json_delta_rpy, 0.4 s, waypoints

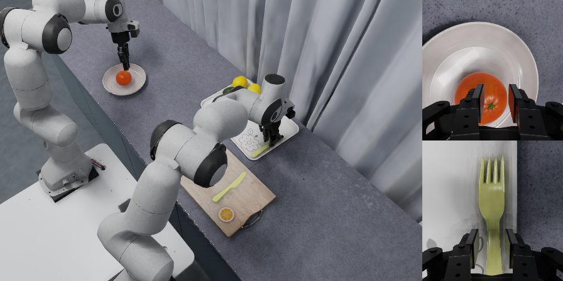R 665 -183 37, -2 -12 -99, -9 -99 12, 26. L 419 486 100, -22 -37 -90, -53 -73 43, 25. Camera -25 -664 1265, 35 43 -83, 78 -63 0

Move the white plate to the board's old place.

{"right": {"position": {"x": 0.0, "y": -0.5, "z": 6.7}, "rotation": {"roll": -1.0, "pitch": 0.0, "yaw": 0.2}}, "left": {"position": {"x": 23.1, "y": 125.9, "z": -13.0}, "rotation": {"roll": -5.3, "pitch": 6.3, "yaw": 12.7}}}
